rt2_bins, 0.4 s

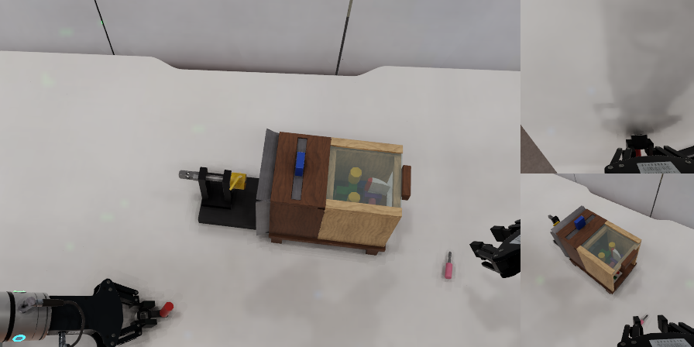R 324 -208 175, 37 29 -88, 60 -80 0, 28. L 260 213 20, 18 -78 -61, 98 22 0, 20. Camera 94 51 776, 46 2 -89, 4 -100 0

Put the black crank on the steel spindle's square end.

0 128 128 128 128 128 128 140 133 133 147 124 138 149 232
